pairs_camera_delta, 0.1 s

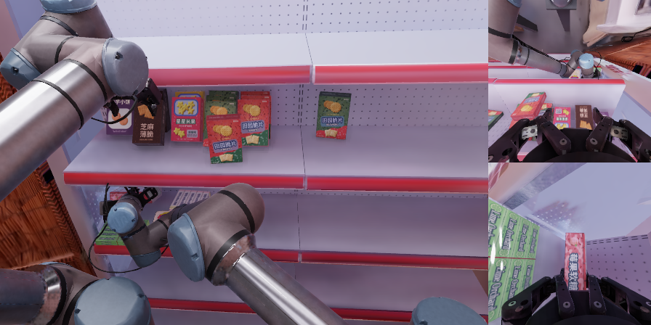R -380 119 1228, -17 -10 98, -2 -99 -11, 40. L -254 -117 816, 9 48 87, -99 -2 12, 87. Camera 540, -4 -84 -54

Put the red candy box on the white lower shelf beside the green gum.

R: position x=-3 y=+2 z=+31 rotation rx=-3.2 ry=+2.7 rz=-0.4 grip=+13 | L: grip=+1
